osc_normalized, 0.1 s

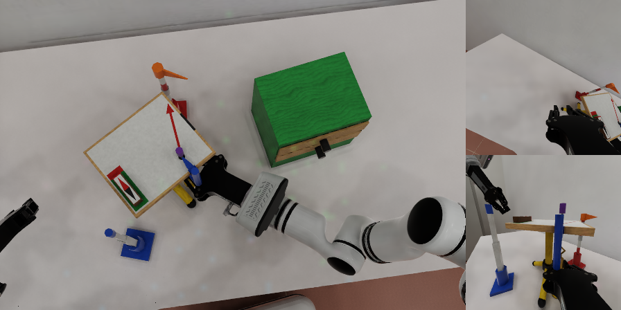R 397 50 85, 67 69 -26, 72 -69 0, 14. L 341 296 231, 52 -8 -85, 30 -92 27, 27. Camera 171 13 935, 25 -6 -97, -23 -97 0

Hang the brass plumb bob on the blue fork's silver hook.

[-0.013, 0.004, 0.002, 0.008, -0.004, -0.003, 1.00, 0.000, 0.000, 0.000, 0.000, 0.000, 0.000, 0.14]
